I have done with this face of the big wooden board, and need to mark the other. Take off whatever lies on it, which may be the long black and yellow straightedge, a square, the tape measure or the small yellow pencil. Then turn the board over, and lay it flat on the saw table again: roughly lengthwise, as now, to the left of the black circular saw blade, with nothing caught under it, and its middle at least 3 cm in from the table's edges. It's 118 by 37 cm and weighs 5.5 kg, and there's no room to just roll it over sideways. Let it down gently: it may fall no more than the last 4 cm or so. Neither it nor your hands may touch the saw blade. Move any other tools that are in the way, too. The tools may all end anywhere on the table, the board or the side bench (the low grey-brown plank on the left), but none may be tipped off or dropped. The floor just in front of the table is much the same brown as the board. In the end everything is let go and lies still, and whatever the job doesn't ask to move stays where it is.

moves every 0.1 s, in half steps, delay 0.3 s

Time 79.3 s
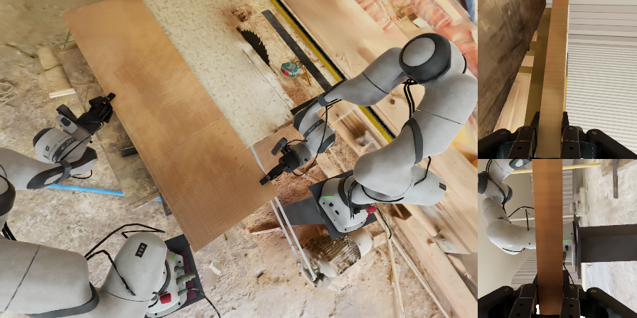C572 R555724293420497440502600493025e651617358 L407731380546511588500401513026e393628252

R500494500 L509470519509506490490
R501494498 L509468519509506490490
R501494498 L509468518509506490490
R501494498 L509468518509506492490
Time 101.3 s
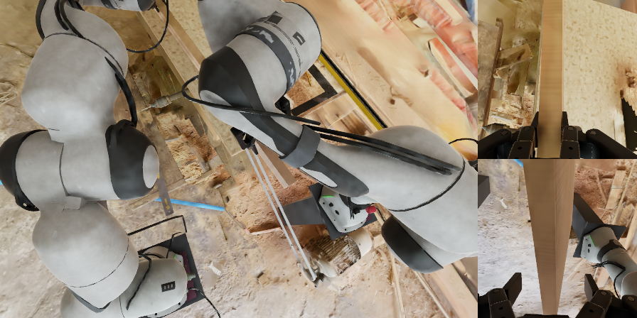C572 R542638302541586470581482556076e604589255 L461656422503591541579472555025e456596274

R501528496 L492520500498498506490
R499526496 L492520500498498506490
R500526494 L492520500498498506490
R498526493 L492520500498498506490
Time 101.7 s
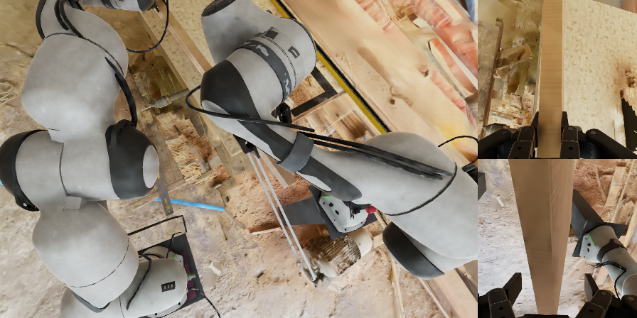C572 R544643301542585469580480556076e605589253 L461656422503591541579472555025e456596274

R498526493 L492520500498498506490
R497526495 L492520500498498506490
R495520496501500504460 L492520500498498506490
R494516498501500504460 L492520500498498506490
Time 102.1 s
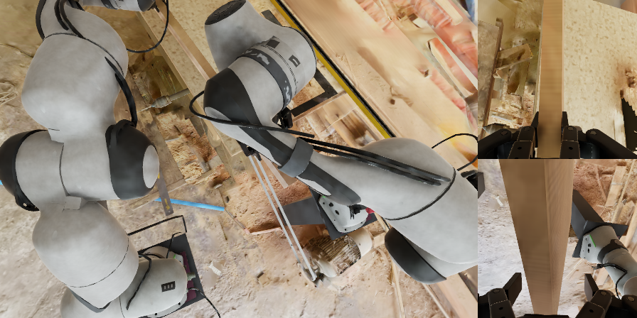C572 R546646300542585469580480556076e606590251 L461656422503591541579472555025e456596274

R492512500501500504460 L492520500498498506490
R490510499501500504460 L492520500498498506490
R490508499499500504460 L492520500498498506490
R493508502501500504460 L492520500498498506490
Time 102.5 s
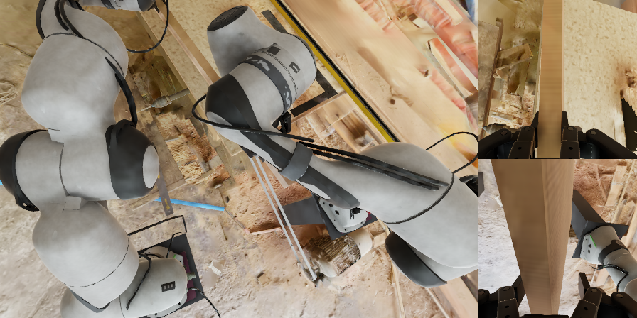C572 R546647299542585469581480556057e607590250 L461656422503591541579472555025e456596274

R502506507502500501466 L492520500498498506490
R506506508501500498470 L492520500498498506490
R506506508501500498470 L492520500498498506490
R506506508501500498470 L492520500498498506490
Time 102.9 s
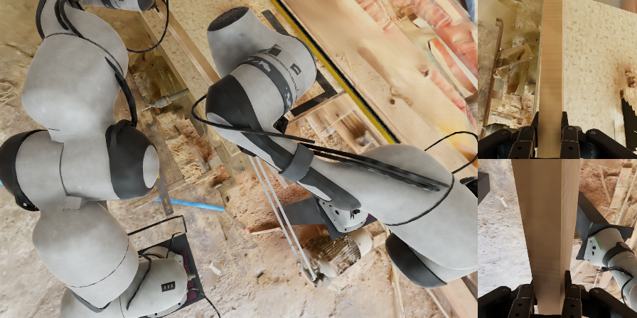C572 R544648298540586469581483556029e607590249 L461656422503591541579472555025e456596274

R506506508 L492520500498498506490
R506506508 L492520500498498506490
R506506508 L492520500498498506490
R506506508 L492520500498498506490
R506506508 L492520500498498506490
R506506508 L492520500498498506490
R506506508 L492520500498498506490
R506506508 L492520500498498506490
R506506508 L492520500498498506490
R506506508 L492520500498498506490
R506506508 L492520500498498506490
R506506508 L492520500498498506490
R506506508 L492520500498498506490
R506506508 L492520500498498506490
R506506508 L492520500498498506490
R506506508 L492520500498498506490
R506506508 L492520500498498506490
R513502512 L492516498498498506490
R518500516 L491512495498498506490
R525498520 L490508493498498506540
R530496524 L490504491498498506540
R528496523 L488504490498498506540
R525498520 L475510494500496506540
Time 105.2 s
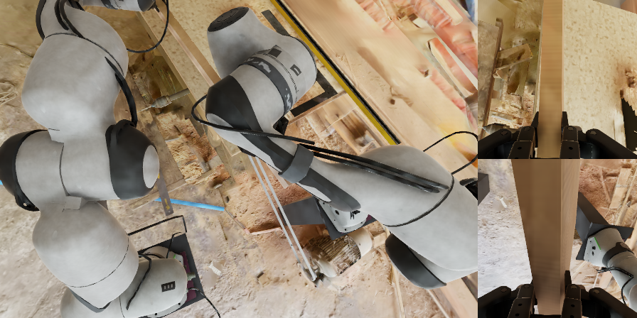C572 R544648298540586469581483556029e607591249 L461656422503591541579472555025e456596274

R518500516 L458514500500494506531
R514500515 L451514502500494506523
R514502515 L444498499500494506514
R514502515 L438478497500494506505
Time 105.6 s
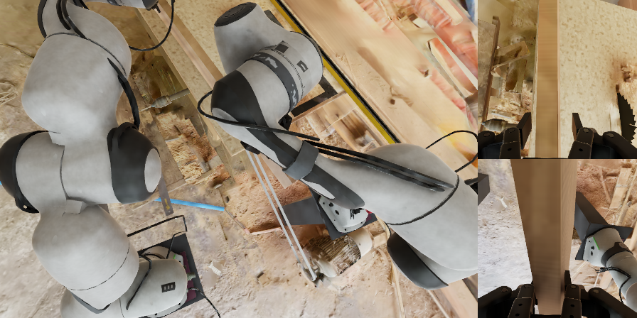C572 R546647300539587469581483556028e607590249 L466652420504591540580473553055e457595273

R523498520498498499490 L438470491500494506500
R530496524496500505490 L438468489500494506500
R547494536493500510490 L440476483502496507500
R558492543490500513490 L440482479501498509500
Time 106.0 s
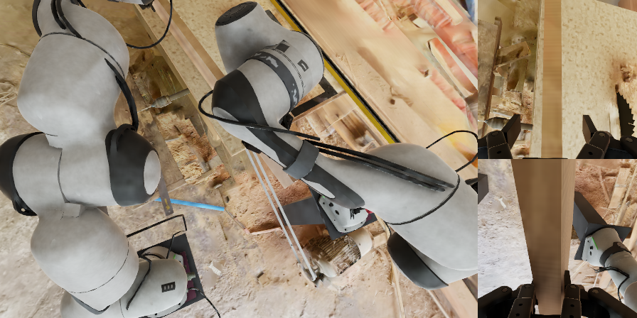C572 R547647300539587469581483556027e608590249 L465648419504592540580473554074e457594272

R568492551488500519490 L437492474501498509500
R571494554485500521490 L435502467500498508500
R553498539488500517490 L438514470500498508500
R551502539488500519490 L437520466500498508500
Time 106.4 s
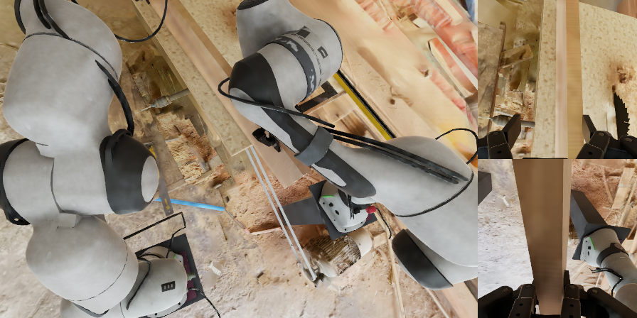C572 R554645305535587466582489556026e610589248 L463639416503591541579473554074e457591269

R553504539488500519490 L436522463500498508500
R540504531491500516490 L438524470500498508500
R547504536491500516490 L436522470501498509500
R551504539491500514490 L435522467502498507500
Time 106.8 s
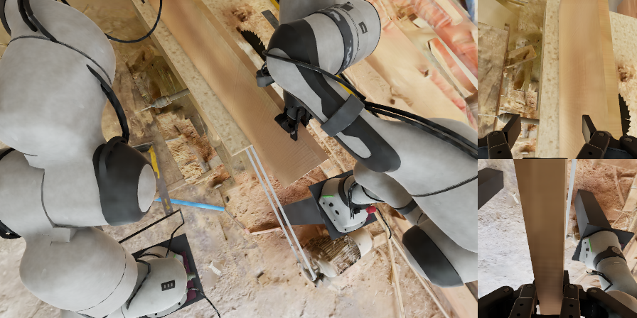C572 R565644312526587459583501556025e614587248 L461636411503591541580473554074e457588264

R547504536492500512490 L436524470504498508500
R556508543490500513490 L434524469504496508500
R562510544488500513490 L432524470506496508500
R556510541488500513490 L435524473506498508500
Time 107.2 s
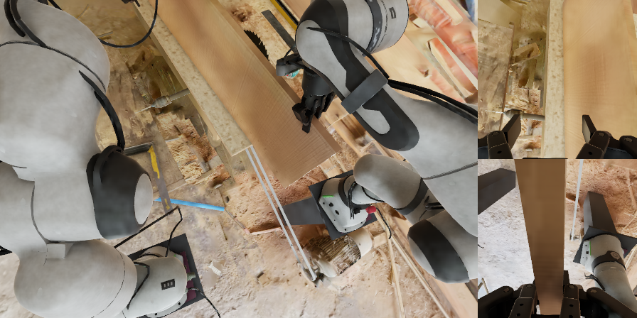C572 R573645318517587454582513555025e617586249 L458635406503592539581475553074e457585260

R558514541488500513490e527470546 L433524473506498508500
R558518541485500514490e528470551 L433524473506498508500
R547516536486500512490 L434524475506496508500
R549520536483500514490 L433524473506496508500
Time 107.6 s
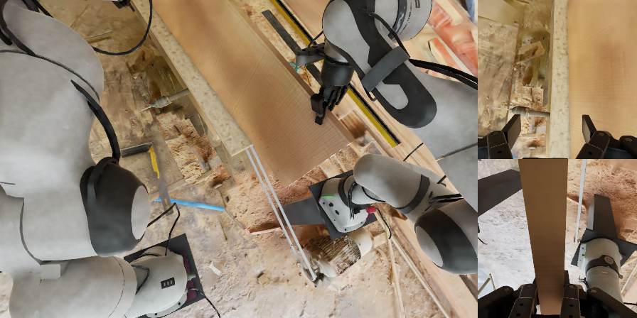C572 R584646326509586450581523554025e619583253 L456634401502592539581475553074e457582255

R553524538483500514490 L433522473506498508500
R548522534486500512490 L434522475506498508500
R551526537483500514490 L431522474506498508500
R553530538483500514490 L431522472508496509500
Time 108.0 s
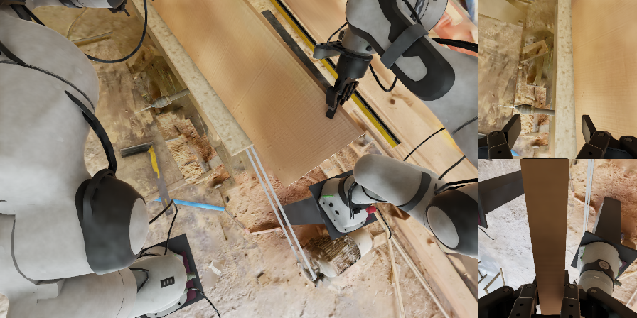C572 R594650332499583444578536552025e623580259 L453634396502592539581476553074e458579250

R546528533484500512490 L432522475508496509500
R548532534483498514490 L430520470508496509500
R548534534483498516490 L429520465506498508500
R532522525484498510490 L431520474506498506500
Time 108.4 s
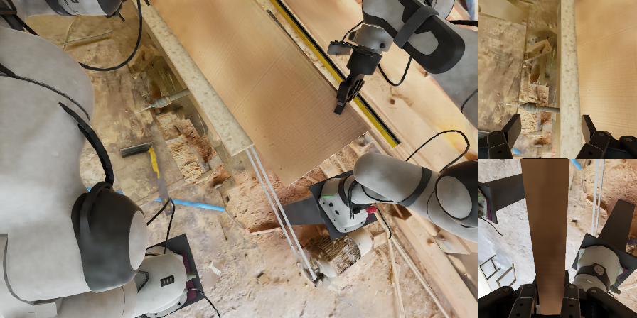C572 R604655338489578438573549548025e626576269 L451634391501592539582477552074e458578245

R531524522484498510490 L429518472506496506500
R529524522484498512490 L427518467508496509500
R529524522481496513490 L424518462508496509500
R529524522481496515490 L423516457508498509500
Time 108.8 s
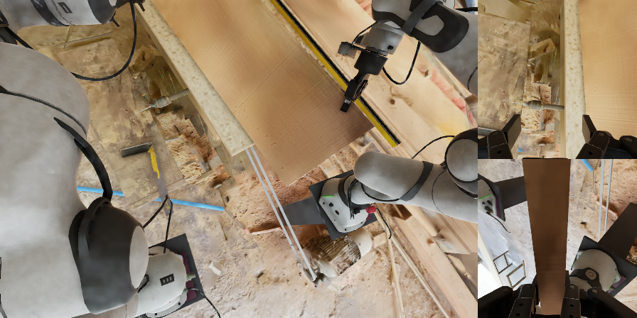C572 R613663344480572433568559543026e630574280 L448634386501592539582477552074e459576240

R525522520479496514490 L422516455508498509500
R523516520481496515490 L423516453508498509500
R519508521481494513490 L424516453506496508500
R516500522484494512490 L424516453506496508500
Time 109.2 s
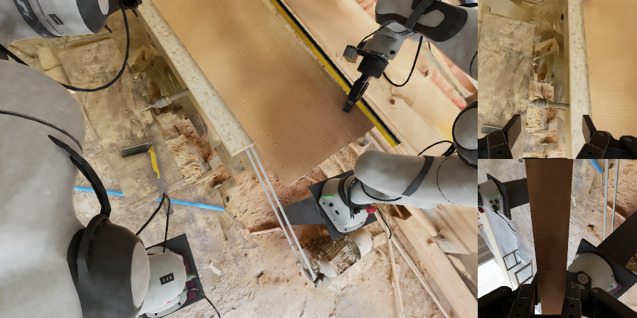C572 R620671348473566430562568539028e635573292 L445633380501592539583477551074e461574235

R512492521484494510490 L424514453506496508500
R511488520484494510490 L424514453508498509500
R509484519487492508490 L424514453508498509500
R507482519487492508490 L424514453508498509500
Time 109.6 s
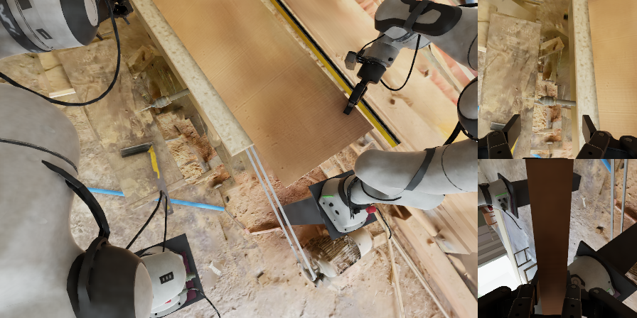C572 R625680350466558426556576534029e642574303 L440633373500592540583478551074e462573228

R505478518487492507490 L424514453506496508500
R505474516488492505490 L426514454506496508500
R502470515491492503490 L428514456506496508500
R500464515491492503490 L433516460506498506500
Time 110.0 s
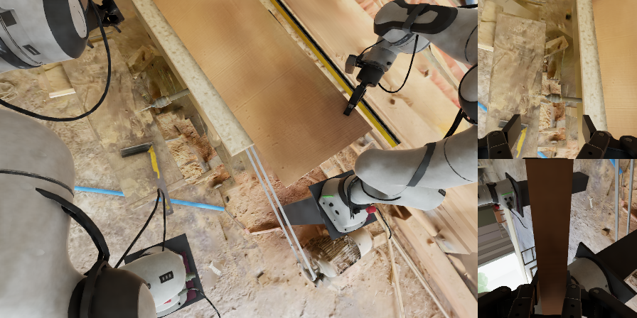C572 R628685352463553424551580530029e646577311 L436632365499592540584479550074e464573222

R496460513491492501490 L435516465506498506500
R495454511494492500490 L440516477506496506500
R493450510494492498490 L443516482506496506500
R493448510494492498490 L444516485506496506500
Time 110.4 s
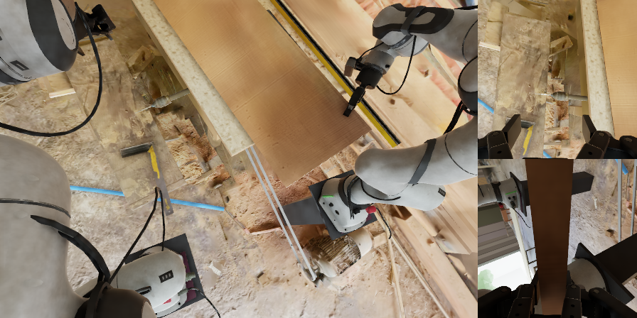C572 R630689353461549422548583528029e650579316 L433631359499591540584479549074e466573217

R493448510494492498490 L443516487506496508500
R493448510494492498490 L442514486506496508500
R493448510494492498490 L442514486506496508500
R493448510494492498490 L443514488506496506500
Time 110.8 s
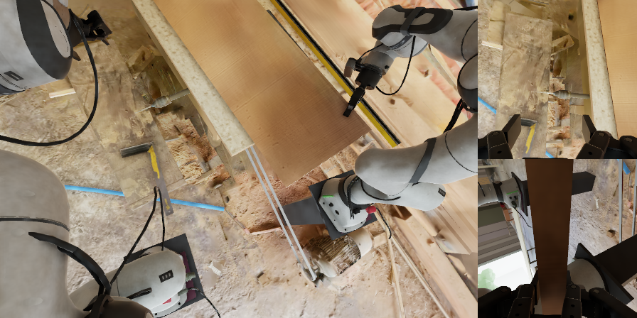C572 R630690353460548422547584527029e651579318 L431631356499591541585479549074e467573213

R493446510494492498490 L446514492505496506500
R491446510494492498490 L449514497505496506500
R491446510494492498490 L450516499505496506500
R489448507494494498490 L451516502505496506500
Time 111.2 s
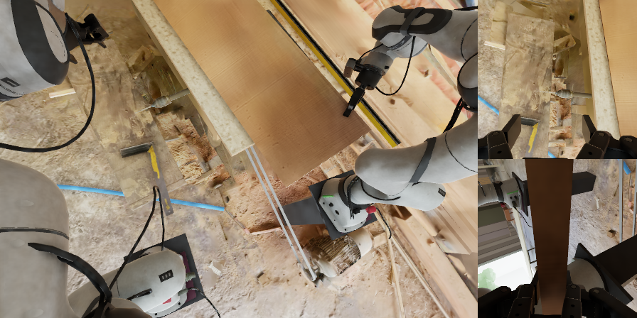C572 R630690353460548422547584527029e651580318 L430631353498591541585480549074e468573212

R486452504494496500490 L451516502505496506500
R484458499494498500490 L457512503505496506500
R482462497493500502490 L469508505503498505500
R482464497493500502490 L484504505
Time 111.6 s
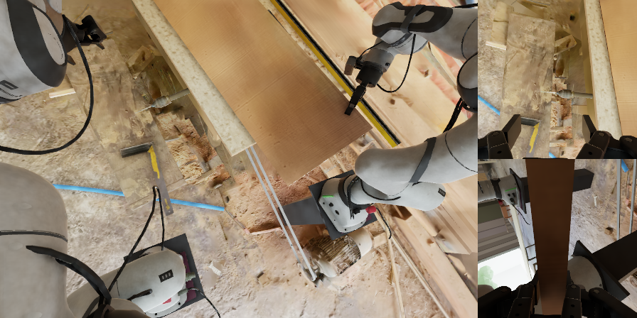C572 R631688355463549421548583529029e651580319 L428632353498591541585480549074e468573211

R482464497493500502490 L492502506
R482468497493500502490 L496500505
R484472497495502503490 L499500504
R500500500500500500490 L500500500
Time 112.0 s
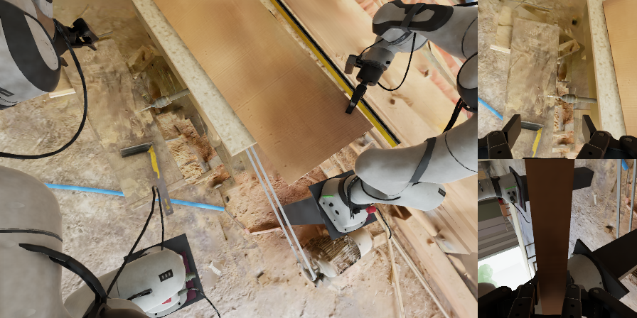C572 R631687355464549420548583529028e651580319 L424633352496590543584480550074e467573211

L500500500
R495492496
R491484495
R486476491
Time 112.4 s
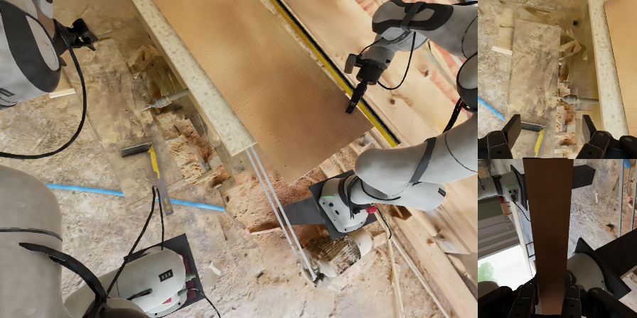C572 R631686355464548420547583529027e650580319 L423633352495590543585481550074e467573211

R480468490
R477462487
R474458483
R470456482
R468456482
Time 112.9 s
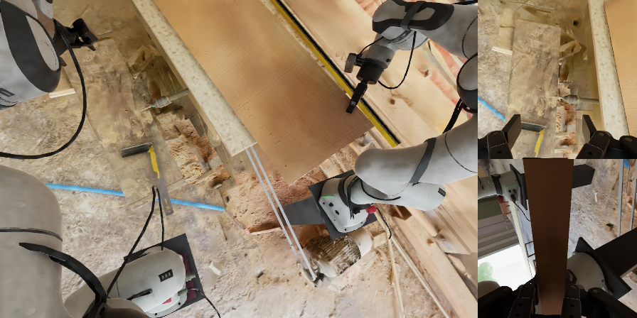C572 R631685355465549420548583530027e650579318 L423633352495590543585481550074e467573211

R469458480499506504490
R467460479499506504490
R467460479496506505490
R467458479496506505490
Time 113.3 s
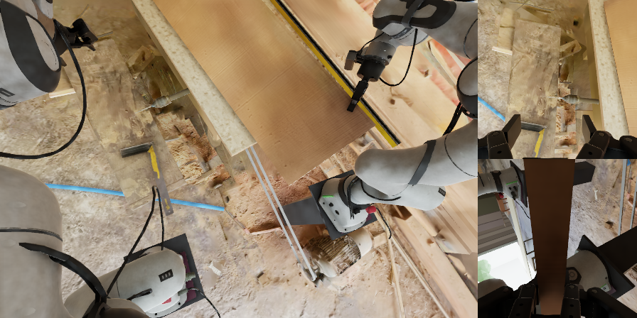C572 R629680354468550419548582531026e647578315 L423633352495590543585481550074e467573211

R471466480496508505490
R476474484496508507490
R478478485496508507490
R479482487495508509490
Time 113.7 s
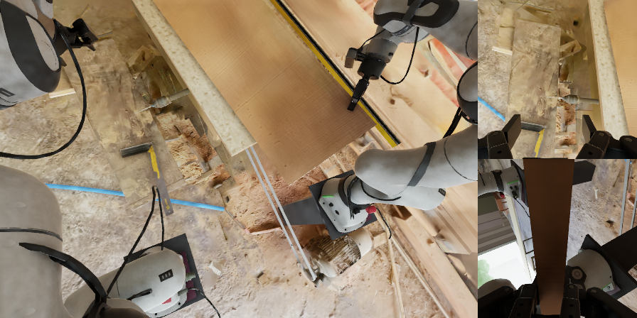C572 R627677353469551420549581532025e646577312 L423633352495590543585481550074e467573211

R481482488495508509490
R481484488493508508490
R481484488493508508490
R483486488493508510490
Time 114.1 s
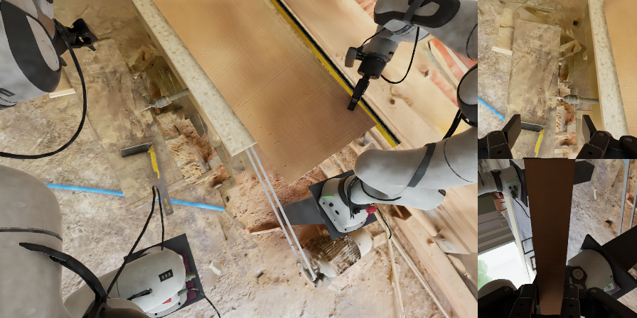C572 R626676352469551420549581533025e645576310 L423633353495590543585481550074e467573211

R485490489492510512490
R488496492490510513490
R494504494488510517490
R497510497486510519490
R500514500485512521490
R503518503485512522490
R505518504485512522490
R505516504485510522490
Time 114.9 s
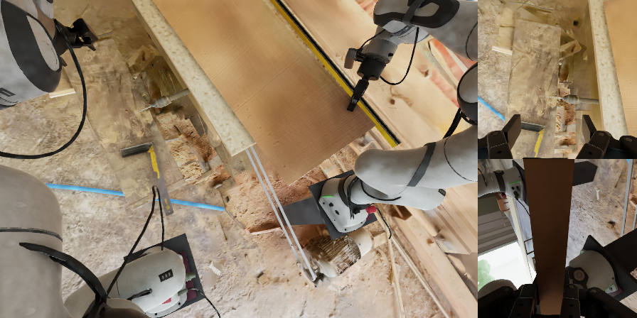C572 R626677352467549419548582531025e646577312 L423633353495590543585481550074e467573211

R503514505483510520490
R499508502486510519490
R496504499486510517490
R491498495486510517490
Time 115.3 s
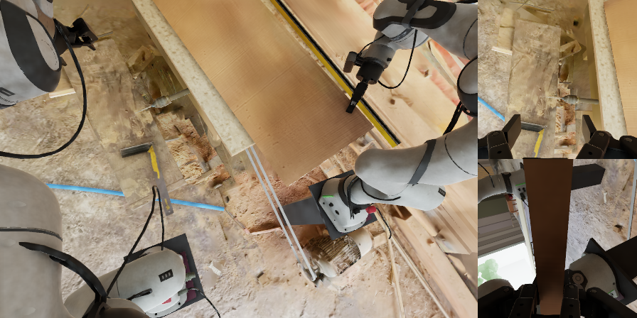C572 R628681352463544418544586527025e649579316 L423633353495590543585481550074e467573211

R488496492487510515490
R483492488487510515490
R479490485487512515490
R475488480487512515490
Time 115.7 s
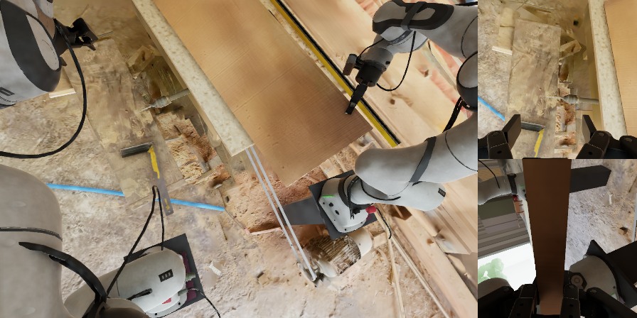C572 R628683352461541418541588524025e651580319 L423633353495590543585481550074e467573211

R470488476488512513490
R463486470488512513490
R461486465490512513490
R454486458490514512490
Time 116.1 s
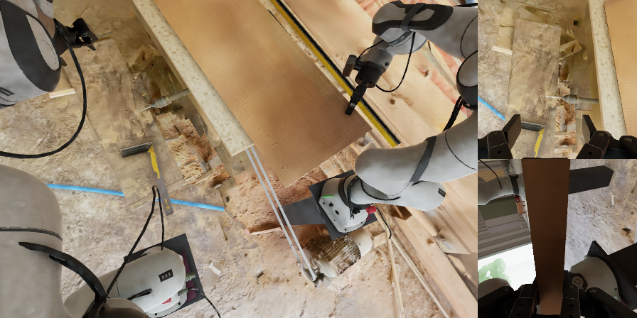C572 R628684352459539418540589523025e652581320 L423633353495590543585481550074e467573211

R450484453493514510490
R443482447493514510490
R436480442493514508490
R433478439493514508490
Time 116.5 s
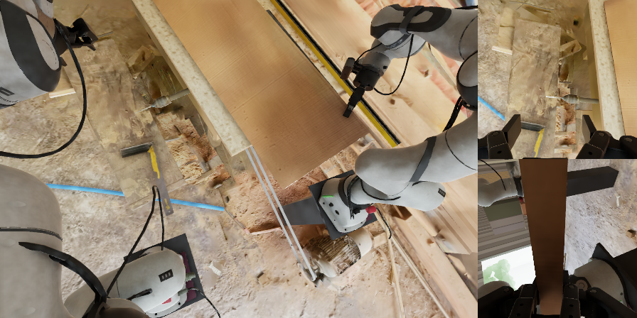C572 R626685349457537418539590520025e651580319 L423633353495590543585481550074e467573211

R431478439493514508490
R431476439493516508490
R431476439493516508490
R432476441493516508490
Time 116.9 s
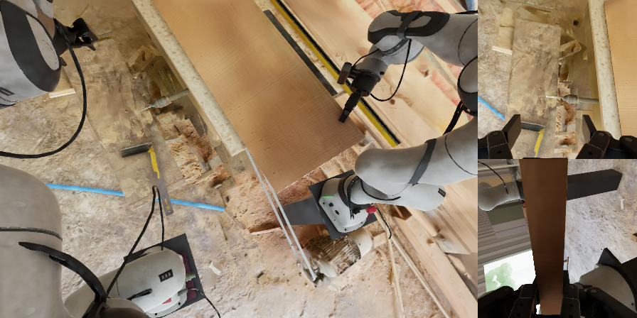C572 R621685344455536419539590519025e649578315 L423633353495590543585481550074e467573211

R434476444493516508490
R434474444493516508490
R435474446493516508490
R435474446493516508490
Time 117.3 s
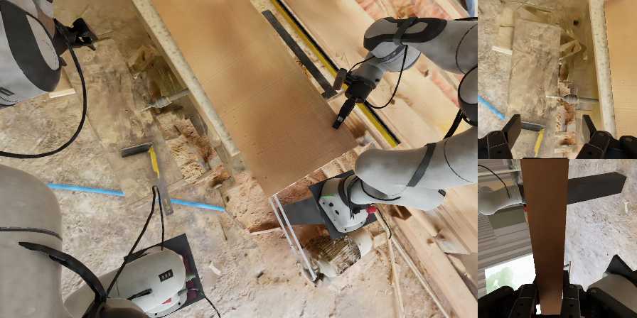C572 R614685337452536420539590518025e645576309 L423633353495590543585481550074e467573211

R436474449493516508490
R436474449491516508490
R438472451491516508490
R438472451491516508490
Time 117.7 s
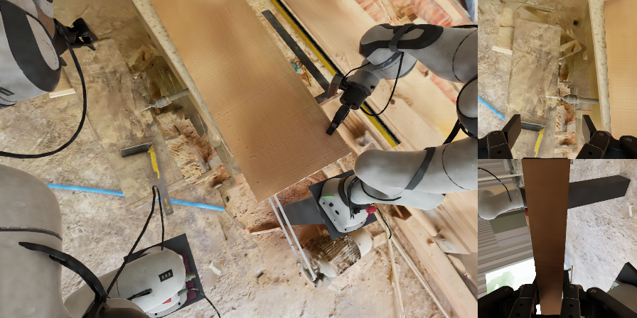C572 R607685331450536422539590517025e641574303 L423633353495590543585481550074e467573211

R440472452491516508490
R441472454491516508490
R444472457491516508490
R458472468491514508490
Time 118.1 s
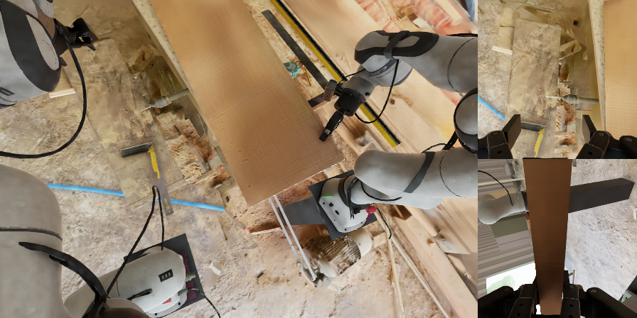C572 R600685324447537423540590516025e637573296 L423633353495590543585481550074e467573211

R462472474491514508490
R467472477489514509490
R471474480489514509490
R471474480489514509490
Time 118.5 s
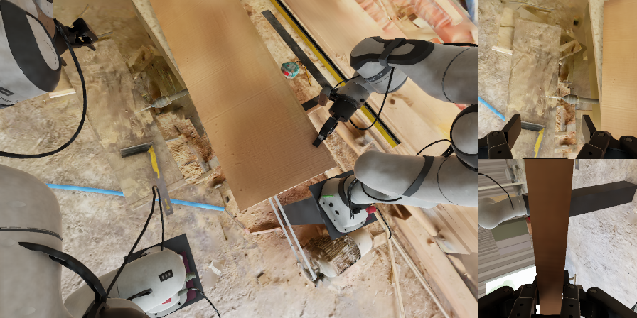C572 R594684319446537425540590516025e633573290 L423633353495590543585481550074e467573211

R472474481489514509490
R476472484489512509490
R477472487487512508490
R479472487487512508490
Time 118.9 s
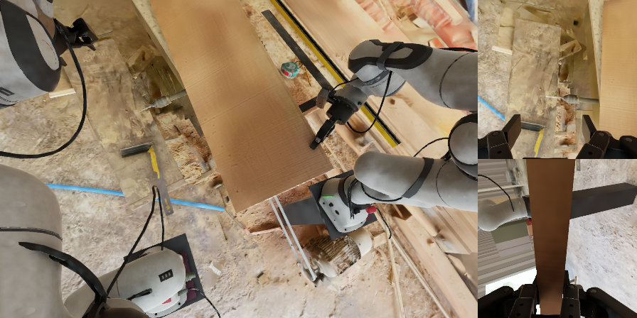C572 R591684317444537426540590516025e632573286 L423633353495590543585481550074e467573211

R481474488487512508490
R482474490487512508490
R484474491487512508490
R487472494487512508490
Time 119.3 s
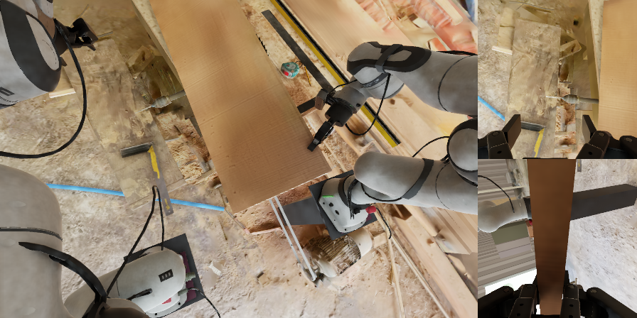C572 R590685316444537426540590516025e631573284 L423633353495590543585481550074e467573211

R487472494487512508490
R489472495487510508490
R489472495487510508490
R489472495487510508490
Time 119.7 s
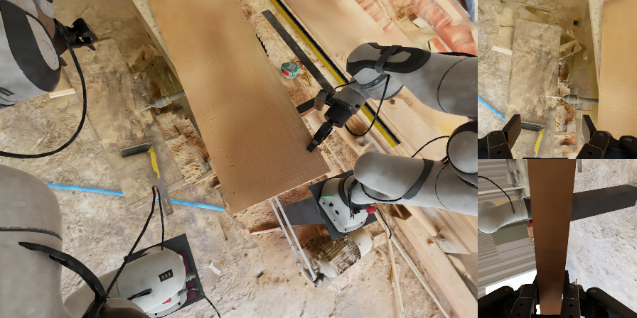C572 R589685315443537427540590515025e630573284 L423633353495590543585481550074e467573211

R489472495487510508490
R489472495487510508490
R489472495487510508490
R489472495487510508490
R489472495487510508490
R489472495487510508490
R489472495487510508490
R487472494487510508490
R485470493486512510490
R483470493486512510490
R480468492486512510490
R480468492486512510490
R478468491486512512490
R478468491486512512490
R476466490486512512490
R474466490485512514490
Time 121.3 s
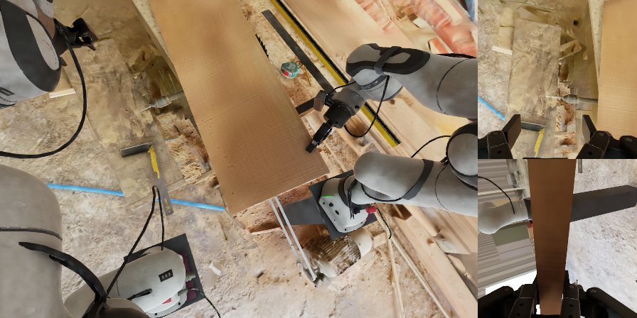C572 R588685314443537427540591515025e630573283 L423633353495590543585481550074e467573211

R472466489485512514490
R471466487485514514490
R467466484484514516490
R464466480484514516490
